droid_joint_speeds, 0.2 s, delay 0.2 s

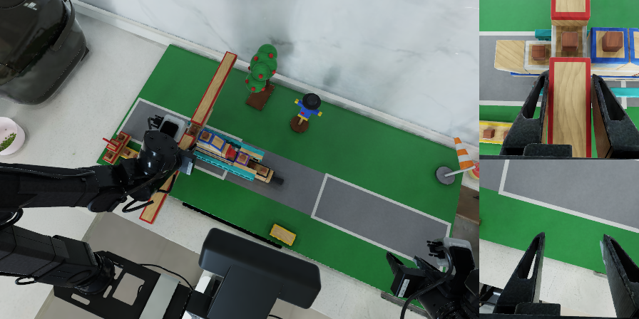R joints 3 58 -42 23 5 -7, 251 -304 203, 51 11 -85, 21 -98 0, 49. L joints -35 81 -34 -20 32 -12, 335 216 162, 75 -2 -67, -5 -100 -3, 31. Camera 179 19 740, 27 10 -96, 35 -94 0

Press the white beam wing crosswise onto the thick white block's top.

[0.00, 0.00, 0.00, 0.00, 0.00, 0.00, 0.51, -0.05, -0.05, -0.11, 0.20, 0.05, -0.03, 1.00]
